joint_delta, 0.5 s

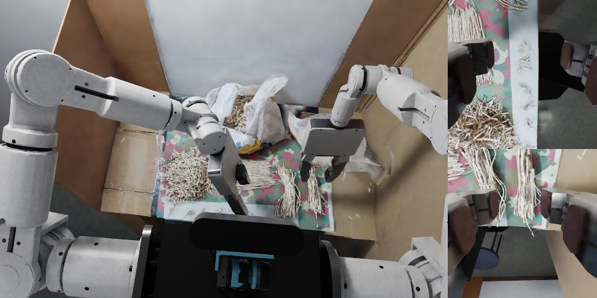R joints 39 99 87 83 8 60 -3, 359 -270 132, -23 -4 -97, 1 -100 4, 69. L joints 154 -96 -140 -95 -147 34 29, 267 -28 140, -19 -33 -92, -98 5 19, 102. Camera -27 34 1266, 38 1 -93, 8 -100 2

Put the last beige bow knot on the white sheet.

done
